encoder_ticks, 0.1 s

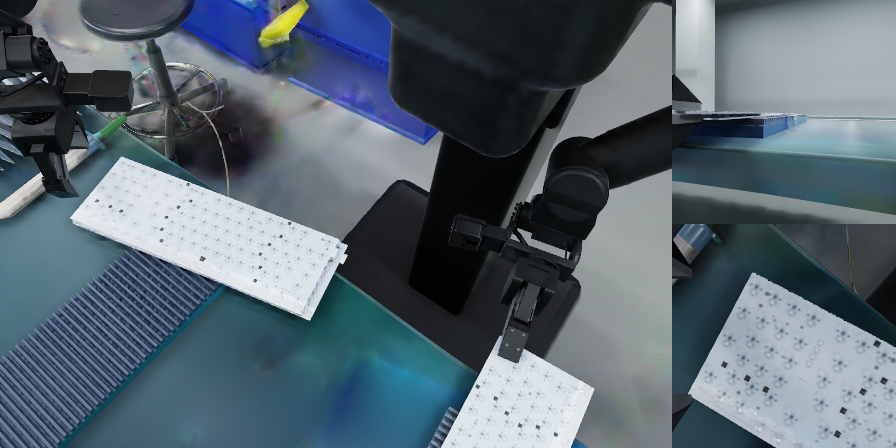R joints -69 -92 101 -109 24 -17 53, 276 -437 64, 0 0 -100, 75 67 0, 81. L joints 47 18 -37 -97 -59 44 66, 114 192 15, 97 23 0, 0 0 -100, 3. Camera 446 166 706, -43 -33 -84, -61 80 0
1265,1004,3198,809,2325,1852,2651,81,2587,2249,1625,945,1378,2554,2797,3

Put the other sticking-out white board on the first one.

1266,1002,3198,807,2319,1864,2651,81,2585,2249,1626,946,1377,2552,2798,18
